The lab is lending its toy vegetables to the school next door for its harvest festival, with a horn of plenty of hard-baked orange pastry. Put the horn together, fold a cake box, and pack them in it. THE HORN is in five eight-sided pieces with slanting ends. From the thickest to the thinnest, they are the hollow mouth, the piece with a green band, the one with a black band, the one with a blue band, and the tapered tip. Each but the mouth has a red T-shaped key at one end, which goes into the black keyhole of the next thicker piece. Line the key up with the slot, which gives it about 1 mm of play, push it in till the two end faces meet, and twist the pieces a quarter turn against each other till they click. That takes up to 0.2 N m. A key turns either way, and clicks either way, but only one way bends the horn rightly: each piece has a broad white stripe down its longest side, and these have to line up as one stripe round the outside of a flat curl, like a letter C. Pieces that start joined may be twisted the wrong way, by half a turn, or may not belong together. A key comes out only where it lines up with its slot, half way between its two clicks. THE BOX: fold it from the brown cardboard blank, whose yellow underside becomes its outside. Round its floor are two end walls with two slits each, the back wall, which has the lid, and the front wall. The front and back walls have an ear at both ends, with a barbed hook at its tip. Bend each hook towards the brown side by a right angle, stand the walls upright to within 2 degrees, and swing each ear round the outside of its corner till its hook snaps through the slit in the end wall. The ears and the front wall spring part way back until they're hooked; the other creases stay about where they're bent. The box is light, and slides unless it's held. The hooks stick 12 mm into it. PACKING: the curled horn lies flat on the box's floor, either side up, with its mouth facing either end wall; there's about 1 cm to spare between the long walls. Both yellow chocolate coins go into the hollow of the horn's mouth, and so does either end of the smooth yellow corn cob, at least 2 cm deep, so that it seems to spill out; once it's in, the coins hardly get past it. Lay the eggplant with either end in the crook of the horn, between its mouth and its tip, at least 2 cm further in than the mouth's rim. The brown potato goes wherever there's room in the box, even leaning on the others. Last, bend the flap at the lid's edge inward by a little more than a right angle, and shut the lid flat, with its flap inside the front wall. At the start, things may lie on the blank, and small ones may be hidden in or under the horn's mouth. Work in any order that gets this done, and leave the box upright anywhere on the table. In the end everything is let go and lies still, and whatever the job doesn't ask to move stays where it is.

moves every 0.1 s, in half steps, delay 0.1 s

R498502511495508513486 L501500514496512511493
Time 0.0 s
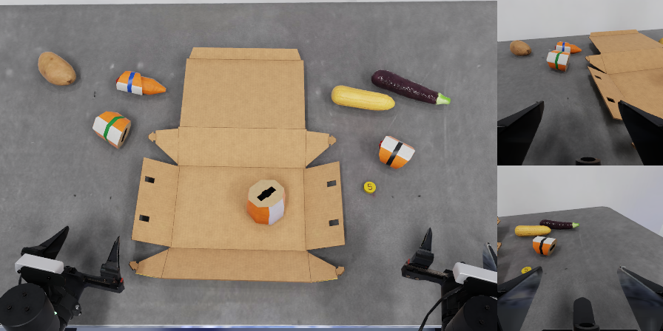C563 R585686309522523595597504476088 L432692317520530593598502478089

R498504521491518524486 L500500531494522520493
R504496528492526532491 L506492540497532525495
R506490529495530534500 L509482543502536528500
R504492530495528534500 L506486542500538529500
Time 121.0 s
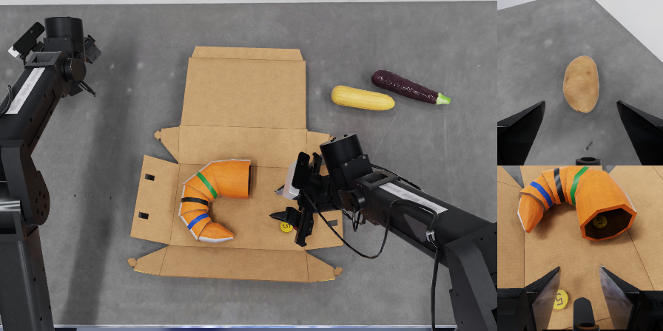C563 R510705333431571514523503597044 L398699406457571556564480575086

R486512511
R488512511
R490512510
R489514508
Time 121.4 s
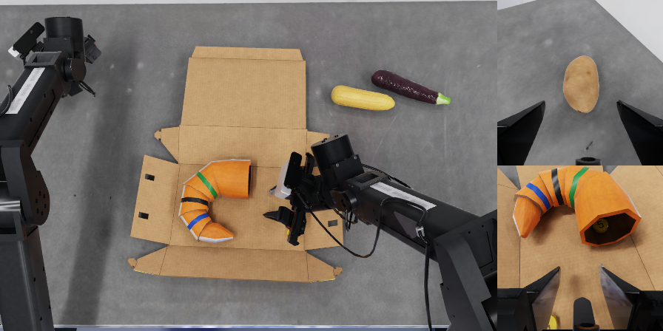C563 R507707334431571514524503597044 L398699406457571556564480575086

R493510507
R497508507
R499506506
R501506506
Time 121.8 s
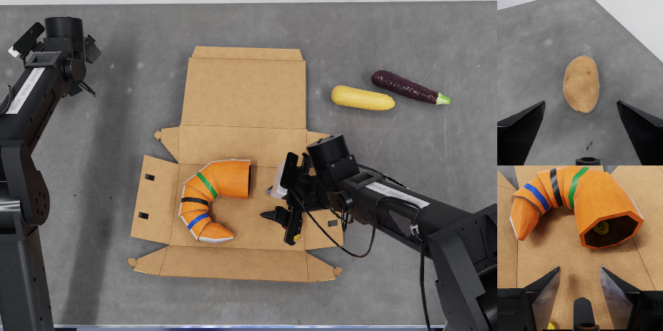C563 R506707334431570515524503597044 L398699406457571556564480575086

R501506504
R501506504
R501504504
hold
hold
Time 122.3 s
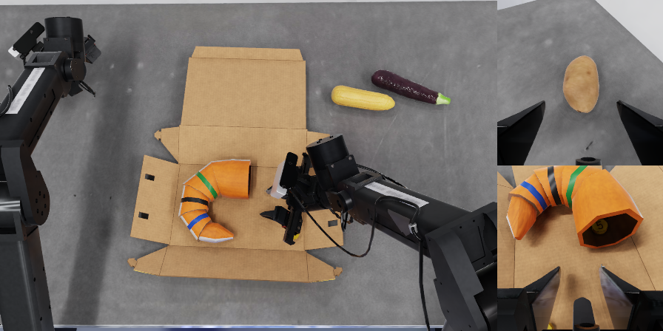C563 R506708334431571515524503597044 L398699406457571556564480575086

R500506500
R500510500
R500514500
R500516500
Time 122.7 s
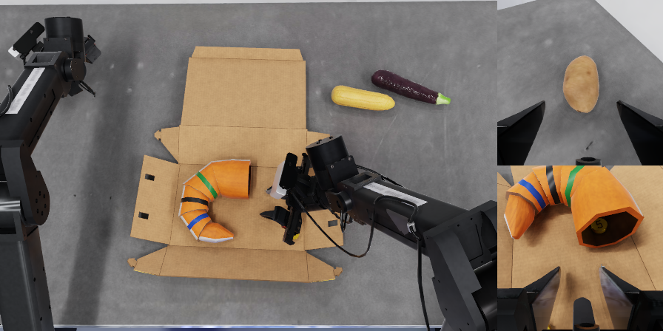C563 R506709335431571515524503597044 L398699406457571556564480575086

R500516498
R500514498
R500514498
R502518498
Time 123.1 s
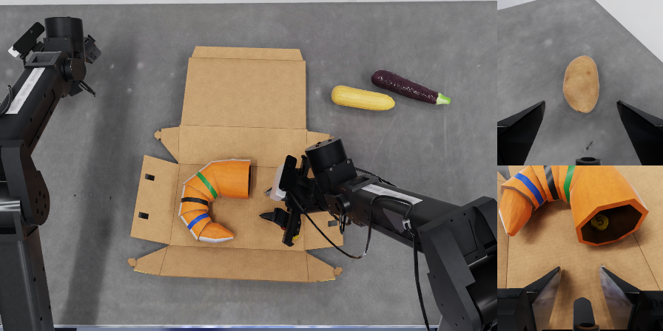C563 R506711335431570516524502597044 L398699406457571556564480575086

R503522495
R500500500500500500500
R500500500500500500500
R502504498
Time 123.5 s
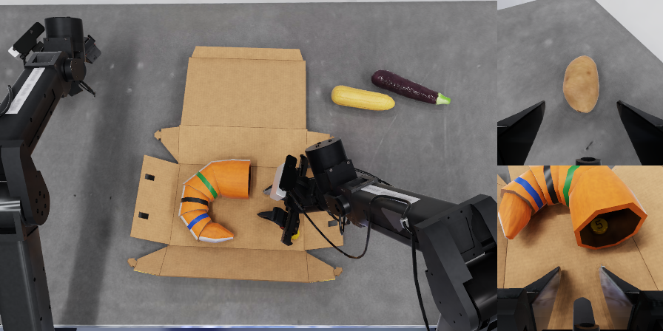C563 R505711335429568516524502597044 L398699406457571556564480575086

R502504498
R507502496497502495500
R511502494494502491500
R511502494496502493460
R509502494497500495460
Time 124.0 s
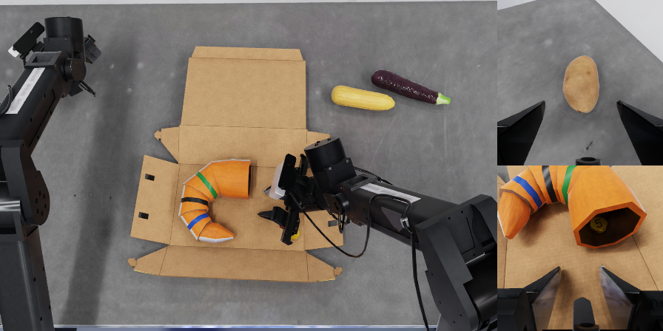C563 R506711336430570516525503597037 L398699406457571556564480575086

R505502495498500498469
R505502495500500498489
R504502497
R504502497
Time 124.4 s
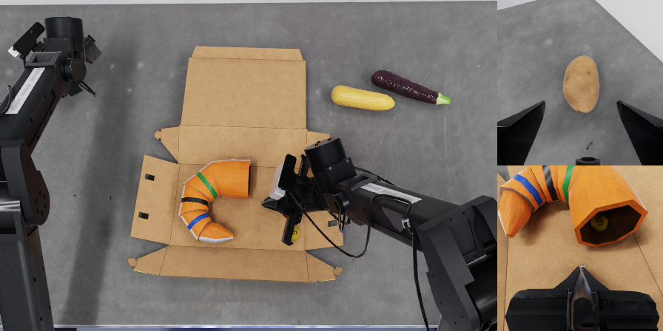C563 R506711335431571515525503597000 L398699406457571556564480575086

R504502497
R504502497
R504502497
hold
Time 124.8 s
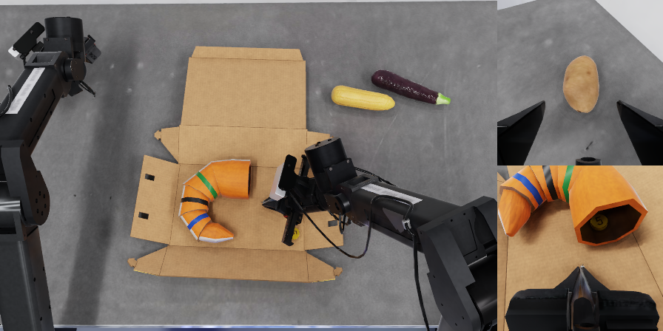C563 R506711335431571516525502597000 L398699406457571556564480575086

hold
R512474489497496495540
R523444481496492489540
R537438470496484482530
R548450464498480478511
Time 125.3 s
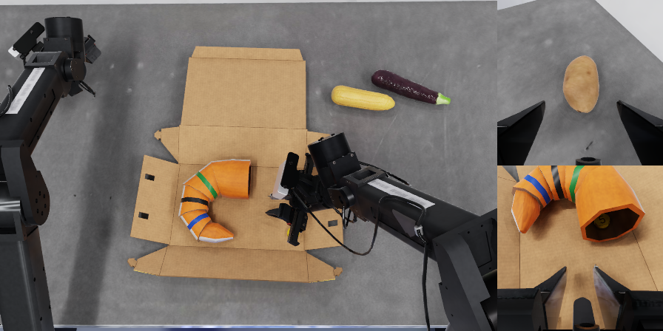C563 R510703332436576512521502598038 L398699406457571556564480575086

R535478471497486484500
R535482471497484484500
R535478473499484484500
R538474474499484484500
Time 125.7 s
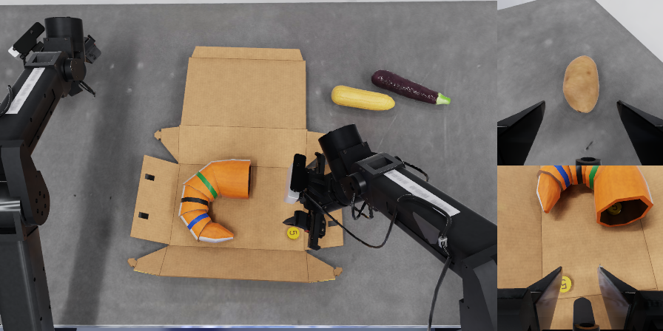C563 R518700326446584503512503599040 L398699406457571556564480575086

R521484484500488492500
R518488486501490494500
R516486489501492494500
R516484489501492494500
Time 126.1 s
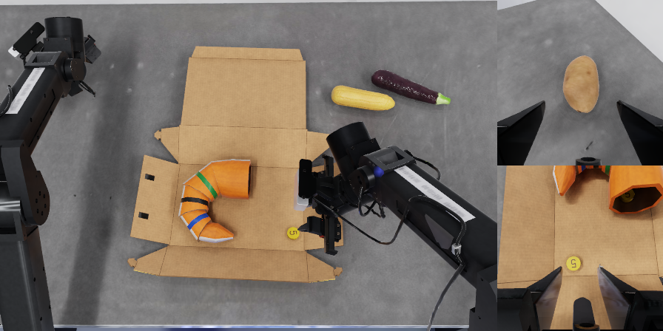C563 R522699323452587499506504600040 L398699406457571556564480575086

R513486491501492496500
R511488492501494496500
R509488494502496498500
R509486494500496498500
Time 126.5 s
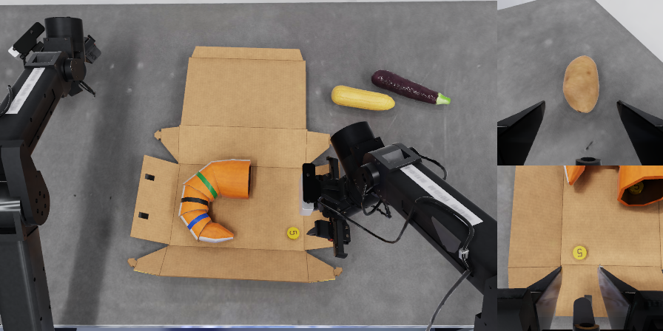C563 R526697320457590497502504600040 L398699406457571556564480575086

R507486496500494498500
R505488497
R500492500
R498492502
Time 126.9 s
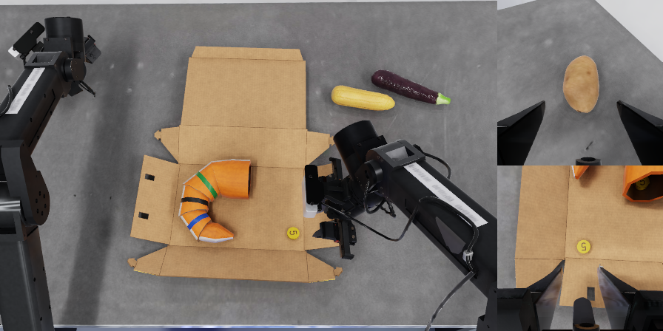C563 R528696319459591495499505600040 L398699406457571556564480575086

R496494503
R495494503
R495494503
R495494503
R495494503
R495494503
R495496503
R496498501
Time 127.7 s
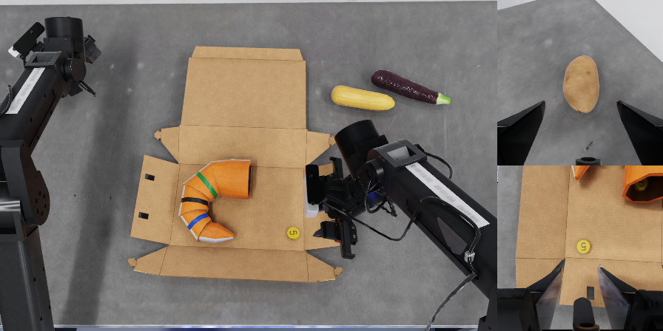C563 R527695319458591496499504600040 L398699406457571556564480575086

hold
hold
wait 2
R488520502
R478538504
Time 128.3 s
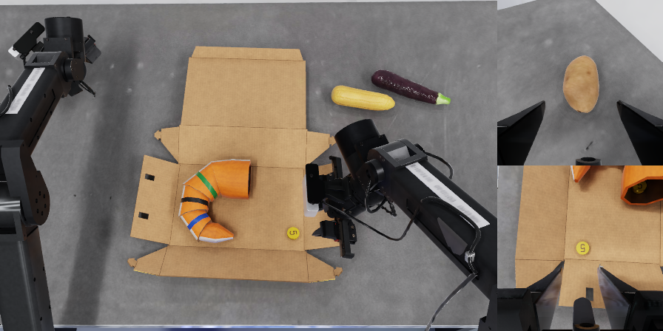C563 R527696320457590496499504600040 L398699406457571556564480575086

R475546507
R483536505
R485528507
R487524505
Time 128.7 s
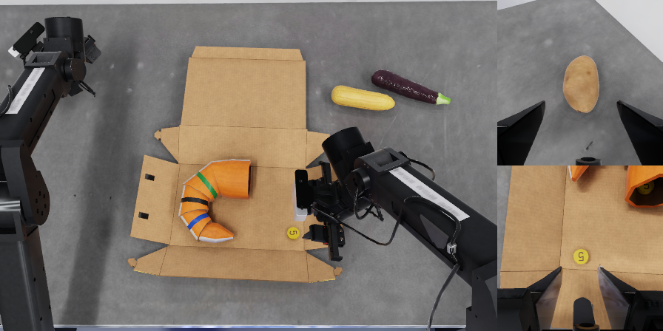C563 R523702321457590496499504600040 L398699406457571556564480575086

R488524502
R492522502
R494520501
R494520501
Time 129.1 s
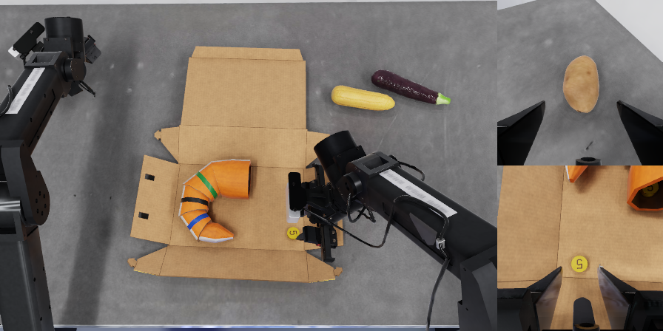C563 R520705321457590496499504600040 L398699406457571556564480575086

R494520501
R494520501
R498514500
R502510500
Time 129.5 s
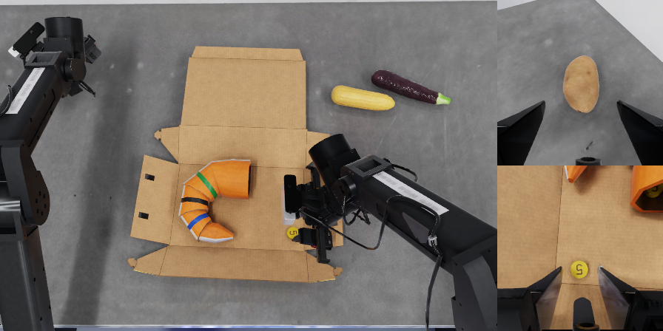C563 R519707321456590496499504600040 L398699406457571556564480575086

R504508501
R504506501
R504506501
R504506499
R502506500
R502504500
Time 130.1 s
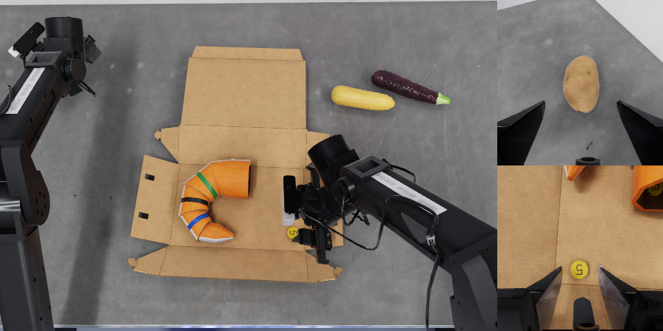C563 R519708321457590496499504600040 L398699406457571556564480575086

hold
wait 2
R500506500
R500512500
R500514500
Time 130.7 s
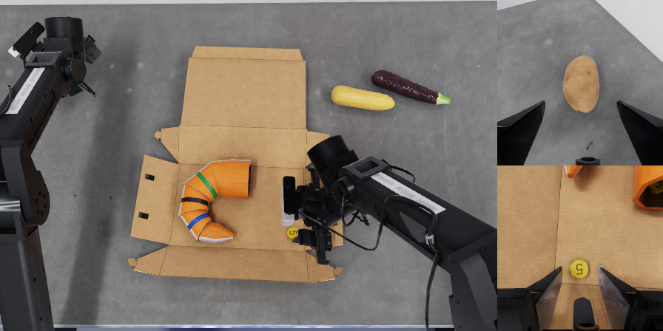C563 R519709321458591496499504600040 L398699406457571556564480575086

R498512500
R498512500
R498514500
R498514500
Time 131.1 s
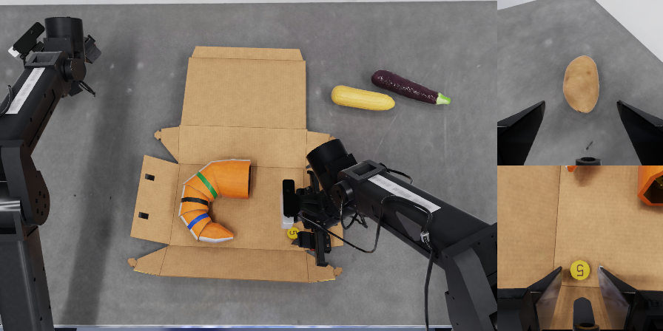C563 R519711321458591496499504600040 L398699406457571556564480575086

R500500500
R500500500
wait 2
R502502498
R501500496
R499500496500500498460
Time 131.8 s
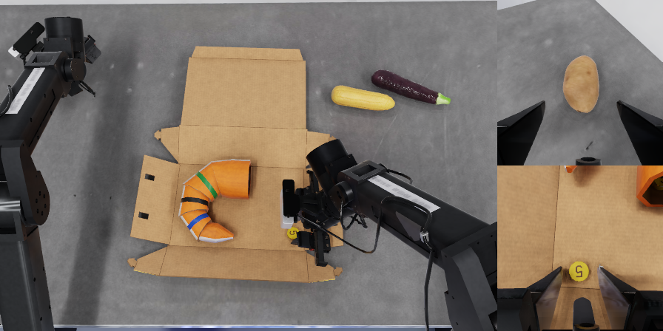C563 R519711321457590496499503600040 L398699406457571556564480575086

R499500496500500498460
R502500498500500500474
R502500498500500500479
R502500498500500500479
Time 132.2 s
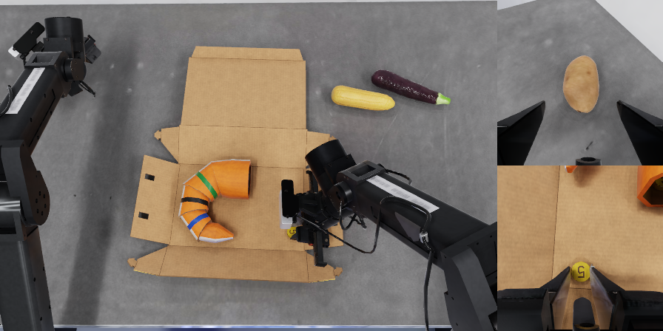C563 R519711321458591497499503600021 L398699406457571556564480575086

R502500498500500500479
hold
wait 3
R498470502499500504490
R496440509500500510490
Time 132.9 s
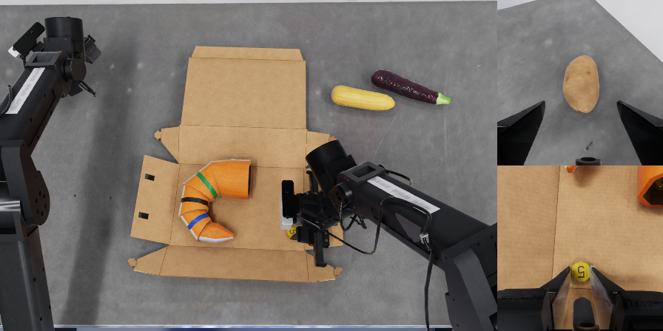C563 R519711320458591496499504600021 L398699406457571556564480575086

R484438524500502522490
R476454533503502534490
R473480536502500540490
R468488543505500544490
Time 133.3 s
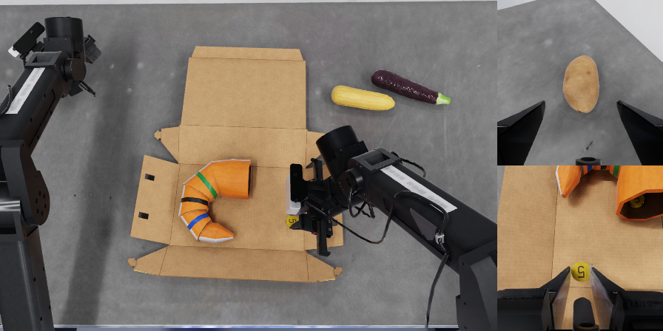C563 R517703325444583497501505600021 L398699406457571556564480575086

R466492545505502546490
R467492547505502548490
R467492549506502550490
R467490549507502547490
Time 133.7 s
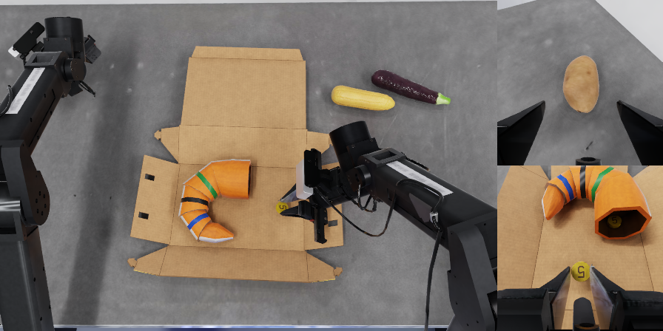C563 R513704332424565499503504600021 L398699406457571556564480575086

R470488545507502545490
R473488540506502540490
R480488533505500534490
R486488523504500522490
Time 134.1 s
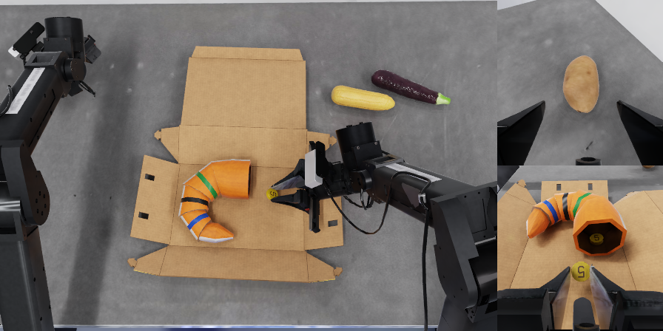C563 R509704338412547502504504600021 L398699406457571556564480575086

R489488518505500517490
R489492518504500518490
R487494519504500520490
R489494518504500520490
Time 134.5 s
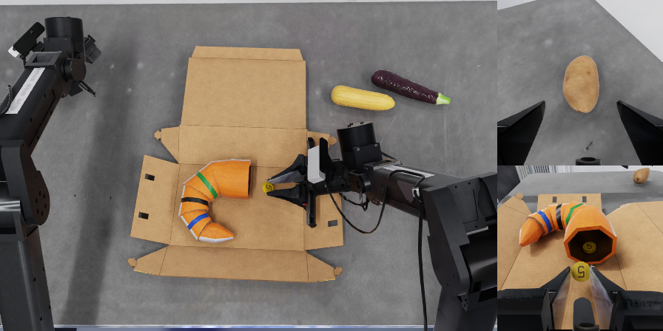C563 R507704341408538503505504600021 L398699406457571556564480575086

R489490518504500520490
R491490518503500516490
R494492511504498509490
R495492507505498505490
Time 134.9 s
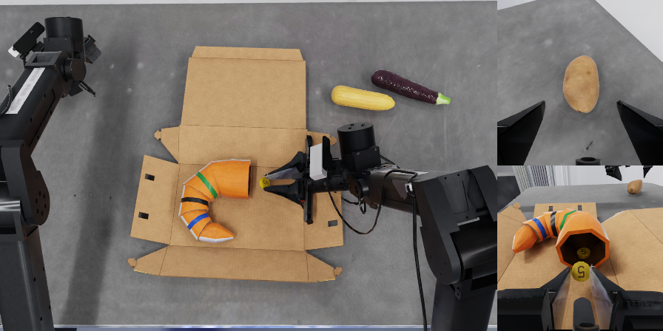C563 R506703343405531504506504600021 L398699406457571556564480575086

R497494505505498505490
R497494505
R499494504
R498496502
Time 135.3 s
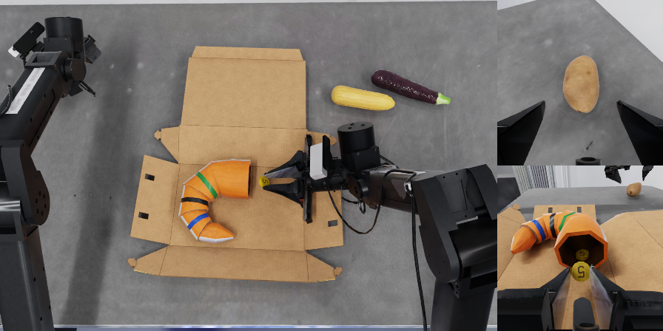C563 R506703343405530504505503600021 L398699406457571556564480575086

R498496502
hold
hold
hold
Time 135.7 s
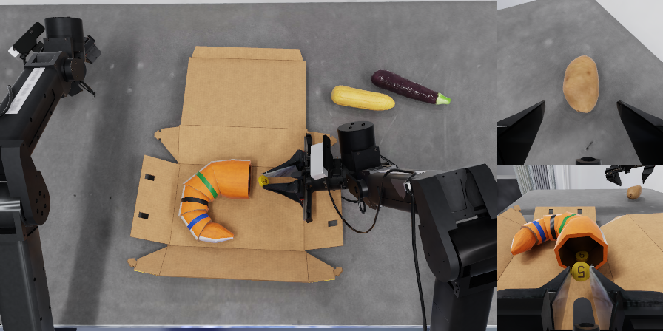C563 R506703344404529504505502600021 L398699406457571556564480575086

hold
R480504504500502498490
R462506505
R466506505
R471506506502504498490
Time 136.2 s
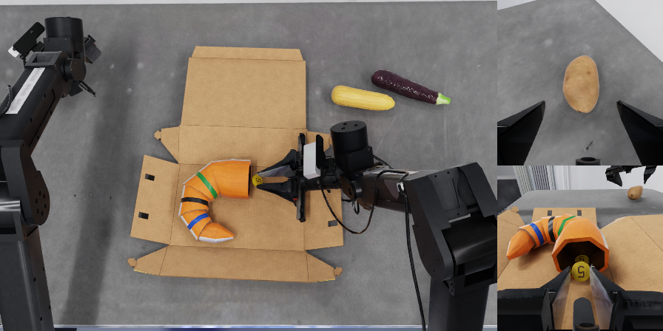C563 R501703344404529503504502600021 L398699406457571556564480575086

R475506509502506498490
R475506509
R483504505
R487504507
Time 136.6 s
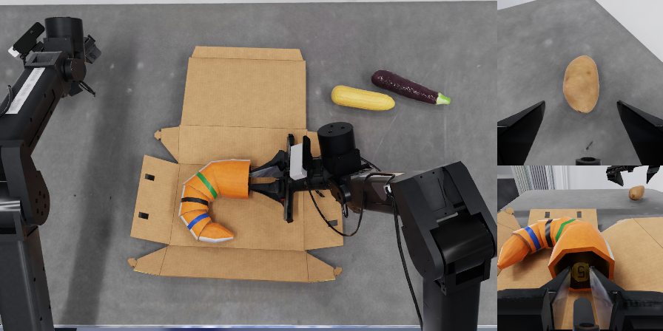C563 R497704344405529505505502600021 L398699406457571556564480575086

R487506507
R485506507
R483506505
R485504505
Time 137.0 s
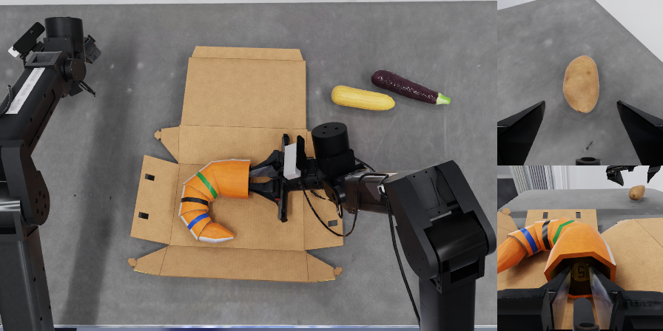C563 R494704345405530505506502600021 L398699406457571556564480575086

R489504504
R495504505
R499502504
R501502504500502498514
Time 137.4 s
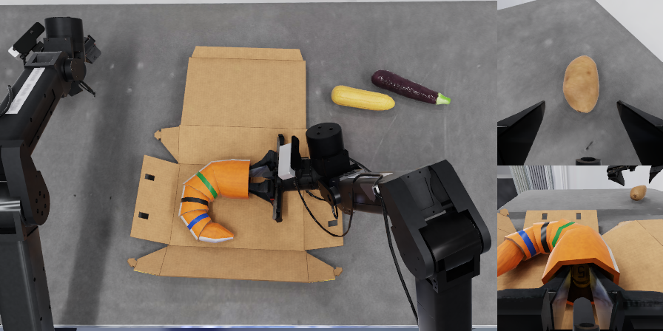C563 R493705345405530505506502600021 L398699406457571556564480575086

R501502504500502498507
R501502504
hold
hold
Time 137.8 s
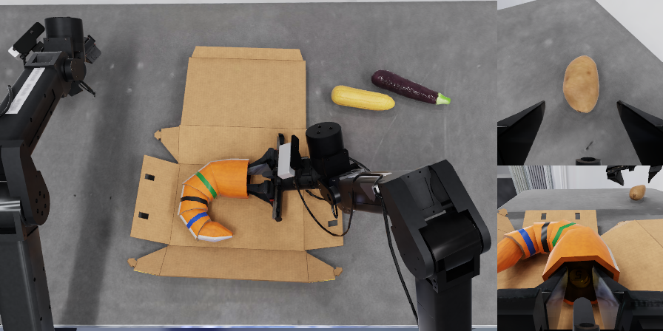C563 R493705345405530505506502600028 L398699406457571556564480575086

hold
hold
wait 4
R528496496
R554490495
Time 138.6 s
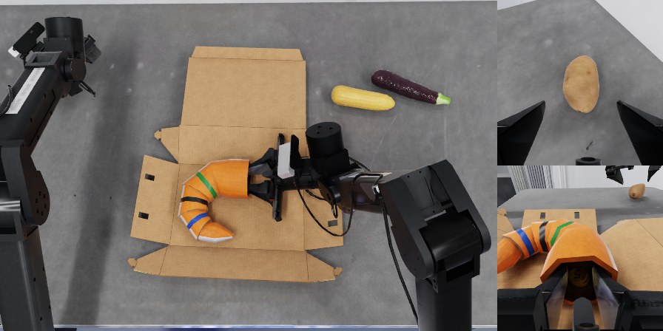C563 R494705345405531506507503600028 L398699406457571556564480575086

R568478495498504502500
R563470498499506504500
R549462502491512506535
R538458509485518507535
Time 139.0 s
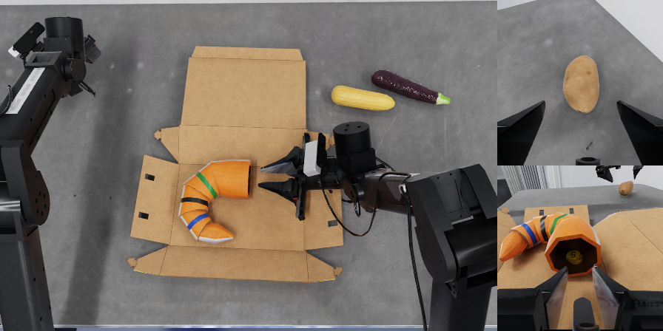C563 R505703346405531510512505599034 L398699406457571556564480575086

R531450514479524508522
R529448521479530506505
R528448527477534507500
R528448527477534507500
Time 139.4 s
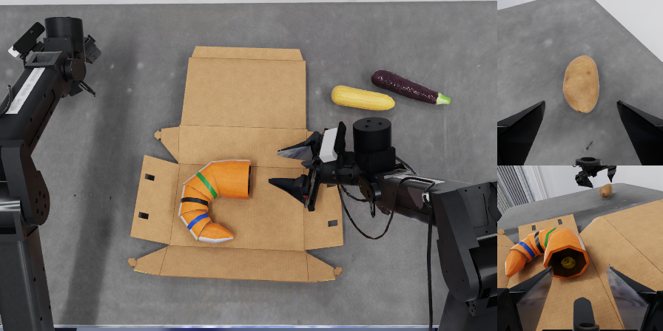C563 R512694349407530523530520593062 L398699406457571556564480575086

R528454527475534507500
R530460527475536505500
R529474525473536505500
R531484524475536505500
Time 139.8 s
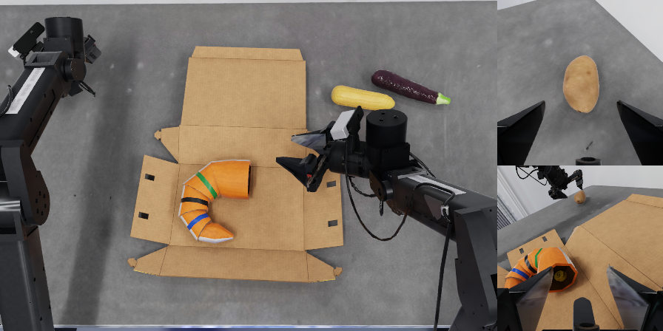C563 R517687354413532538548535580062 L398699406457571556564480575086

R532494526475534507500
R530496527475534507500
R529498525475536507500
R531496524477536507500
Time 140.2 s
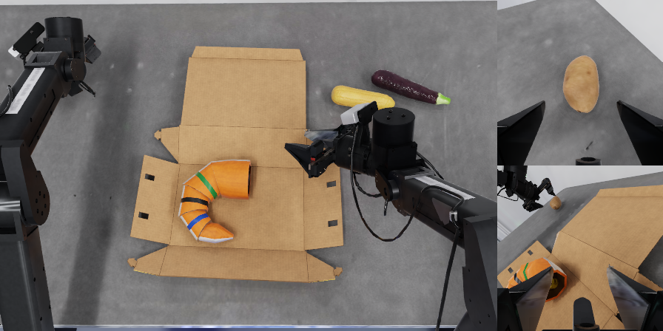C563 R522688358420536549561548564062 L398699406457571556564480575086

R532496526477536507500
R532498526477534507500
R532496526476534505500
R532494526476536505500
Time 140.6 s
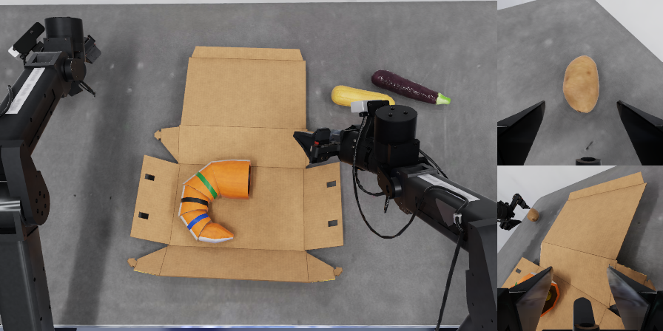C563 R527689362432544559571559538062 L398699406457571556564480575086

R532494526477536507500
R532496526477536507500
R531496524477536507500
R533500524476536505500
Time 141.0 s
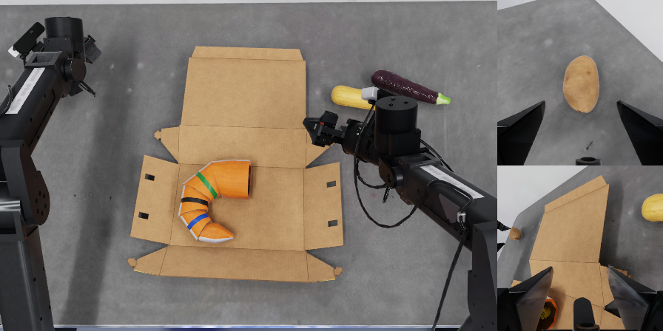C563 R532689366443550565574565515062 L398699406457571556564480575086

R533504524475536505500
R533506524475536505500
R533508522475536505500
R533506522475536505500
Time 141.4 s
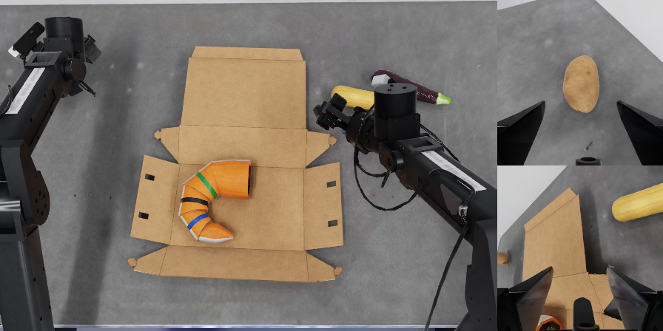C563 R538689371457560567572568485062 L398699406457571556564480575086

R535506522475536505500
R535508522475536505500
R535510522475536505500
R535508520472536504500
